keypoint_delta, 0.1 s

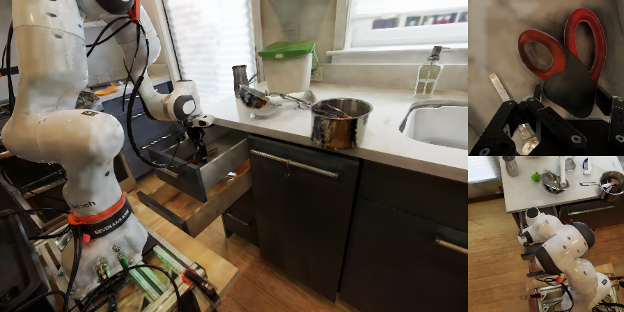R -214 511 891, -1 100 -1, -42 1 91, 68. Camera 366, -7 50 86, 99 13 0

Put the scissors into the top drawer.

R500500500485500531514500468
